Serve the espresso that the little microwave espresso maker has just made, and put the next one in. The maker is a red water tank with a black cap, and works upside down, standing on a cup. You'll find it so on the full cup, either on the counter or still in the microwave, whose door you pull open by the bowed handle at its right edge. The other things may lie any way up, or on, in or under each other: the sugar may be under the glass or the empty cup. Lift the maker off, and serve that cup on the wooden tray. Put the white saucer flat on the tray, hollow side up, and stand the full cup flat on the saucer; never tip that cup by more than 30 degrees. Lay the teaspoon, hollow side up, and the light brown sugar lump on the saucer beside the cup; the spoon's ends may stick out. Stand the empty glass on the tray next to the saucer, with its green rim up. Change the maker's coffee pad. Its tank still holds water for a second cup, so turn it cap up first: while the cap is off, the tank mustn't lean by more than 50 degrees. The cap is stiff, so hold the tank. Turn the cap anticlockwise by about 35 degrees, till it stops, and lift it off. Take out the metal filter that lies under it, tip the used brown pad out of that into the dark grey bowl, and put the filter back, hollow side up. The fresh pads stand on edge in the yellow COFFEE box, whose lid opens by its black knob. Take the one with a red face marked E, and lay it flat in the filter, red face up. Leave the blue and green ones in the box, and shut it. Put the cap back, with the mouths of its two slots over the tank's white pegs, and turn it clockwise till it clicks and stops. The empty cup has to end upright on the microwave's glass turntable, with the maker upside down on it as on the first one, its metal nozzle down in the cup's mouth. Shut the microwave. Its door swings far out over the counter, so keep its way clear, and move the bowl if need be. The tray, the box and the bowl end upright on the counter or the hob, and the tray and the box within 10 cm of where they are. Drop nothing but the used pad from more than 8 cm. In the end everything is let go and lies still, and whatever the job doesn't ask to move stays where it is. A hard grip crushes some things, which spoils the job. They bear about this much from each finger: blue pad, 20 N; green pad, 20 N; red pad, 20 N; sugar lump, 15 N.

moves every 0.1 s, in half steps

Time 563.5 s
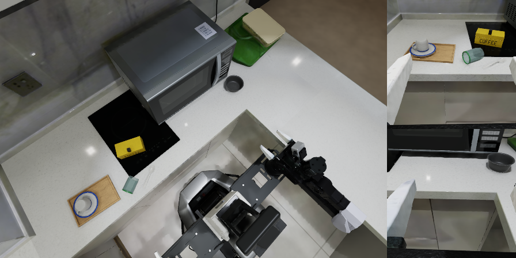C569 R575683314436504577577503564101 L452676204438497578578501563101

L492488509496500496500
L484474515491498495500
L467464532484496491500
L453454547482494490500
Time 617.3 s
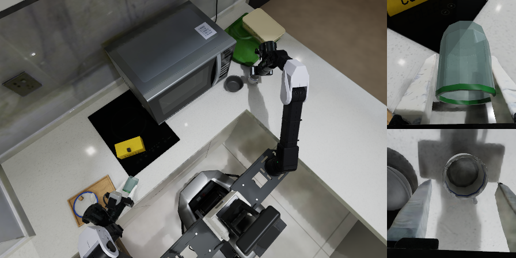C569 R582713415498594535600501503068 L421722270535534587593499463050

hold
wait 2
L500474500
L500448500
L496450502495504514490
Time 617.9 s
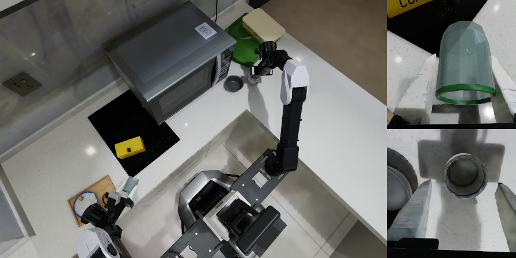C569 R582713415498594535600501503068 L422719269535536586593499463050

L490464502489508528490
L486476498482508529490
L483476498483510531490
L480478498482512532490
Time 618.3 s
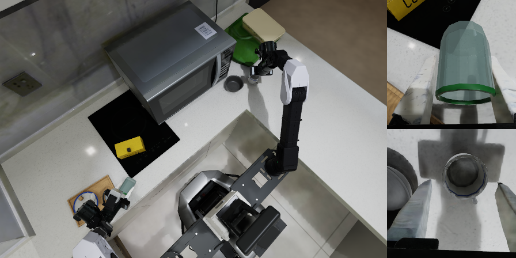C569 R582713415498594535600501503068 L419716268531554578589513456050

L477480499481512531490
L476480497479512530490
L474480496480514528490
L474482496480514528490
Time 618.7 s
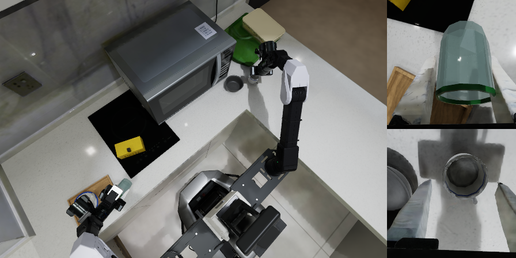C569 R582713415498594535600501503068 L414715265524572566581523445050

L473484495479514530490
L474484493479516530490
L473482495479516527490
L473484495479516527490
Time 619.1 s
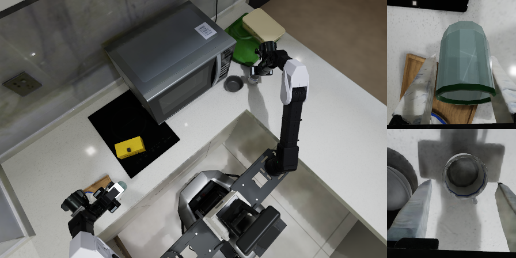C569 R582713415498594535600501503068 L409713263515585550569528433050

L471486496479516527490
L473490495477516525490
L473490495477516525490
L473488495476518524490
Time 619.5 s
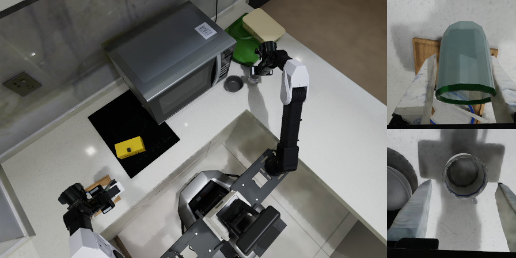C569 R582713415498594535600501503068 L404712260503594533555526421050

L473490495475518526490
L473490495476516527490
L476492494476518524490
L476494494474518523490
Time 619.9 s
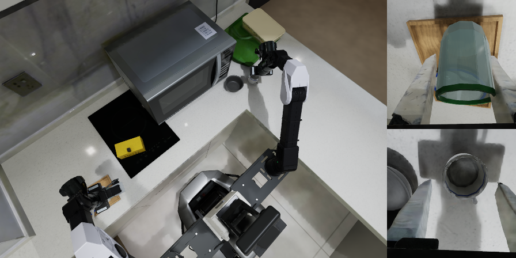C569 R582713415498594535600501503068 L398711258489598515540519410050

L476494497476518524490
L480498498474518523490
L483500498474516520490
L490500502485510514490
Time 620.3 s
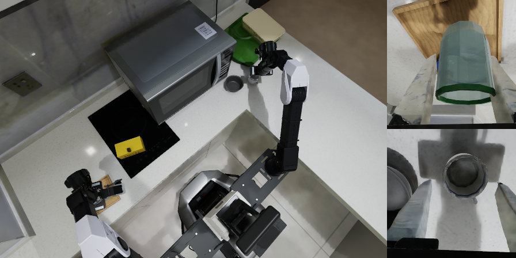C569 R582713415498594535600501503068 L394711256475597500528507404050

L495504503492506509490
L497510500491506508490
L497512500488508508490
L497516500488508508490
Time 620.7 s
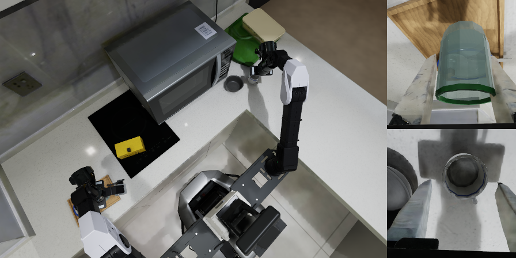C569 R582713415498594535600501503068 L393712256469595495523502403050

L499512501492506506490
L500504500
hold
L499496501
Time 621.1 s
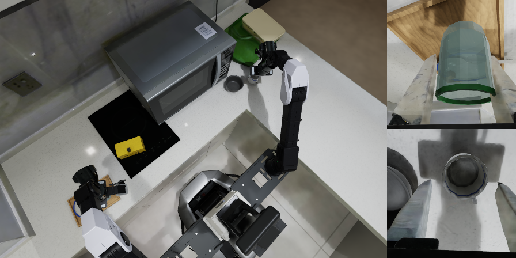C569 R582713415498594535600501503068 L393714256468595492522499402050

L499496501
L499496501
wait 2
L501504501
L503510500
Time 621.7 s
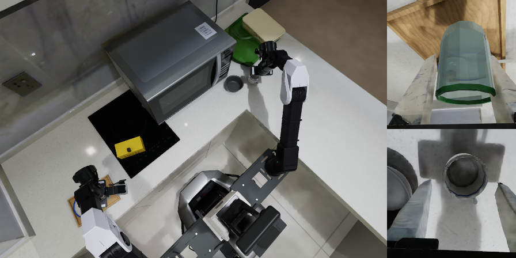C569 R582713415498594535600501503068 L393714256467594493521500402050

L503514500
L504516498
L503512500
L503512500
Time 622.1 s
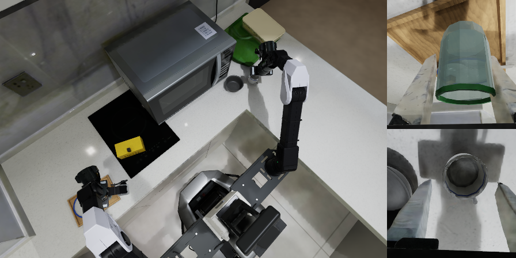C569 R582713415498594535600501503068 L393717256467594493521500402050

L500514500
L501520499
L503522497
L503520497
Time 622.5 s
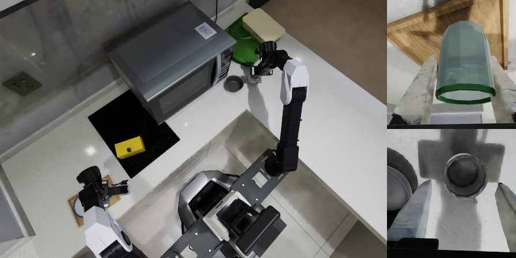C569 R582713415498594535600501503068 L393719256467594493521500402050

L501520499
L501520499
L500500500
L500500500500500500490
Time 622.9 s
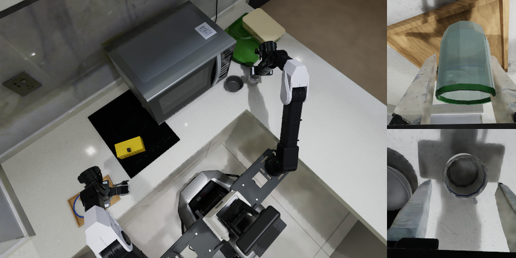C569 R582713415498594535600501503068 L393720256467594493521500402050

hold
L500504500
hold
L500504500500500500519
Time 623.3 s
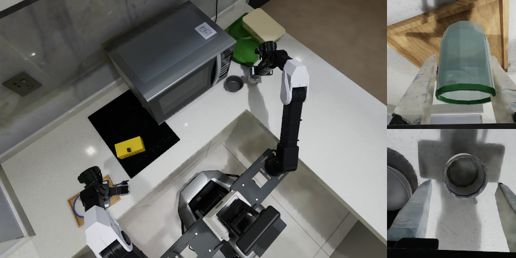C569 R582713415498594535600501503068 L393720256467594493521500402051

L501504499500500500519
L500502500500500500516
hold
hold
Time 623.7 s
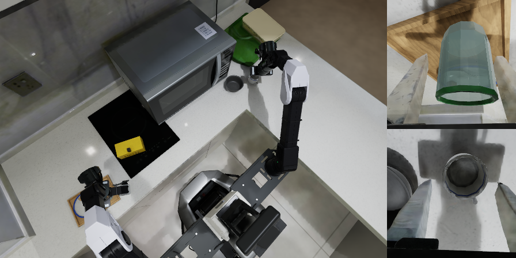C569 R582713415498594535600501503068 L393720256466594494521501402067

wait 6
R491488486502498507495 L504484501
R480476471505496512495 L507468501
R465470455508492521475 L512446505
R456464456512492526477 L515432508
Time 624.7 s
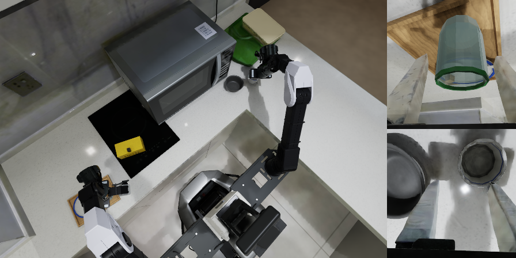C569 R578712409487592537599512507048 L395714256467594492521499402067

R465470464508494518489 L512446508
R467486477508492518487 L503474505
R466502484507492522487 L499492501
R472510483506492521493
